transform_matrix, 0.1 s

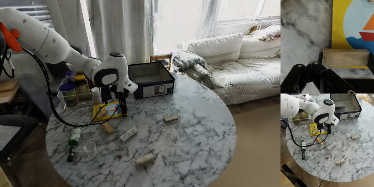R 691 -85 17, 0 2 -100, 63 78 1, 75. Camera 230 -571 602, 65 51 -57, 60 -80 -2
matrix: -0.780 0.625 -0.002 0.691 0.625 0.780 0.021 -0.085 0.015 0.015 -1.000 0.017; gripper: 0.075

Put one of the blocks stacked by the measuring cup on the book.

matrix: -0.769 0.639 -0.012 0.694 0.639 0.769 0.004 -0.084 0.012 -0.004 -1.000 0.016; gripper: 0.035
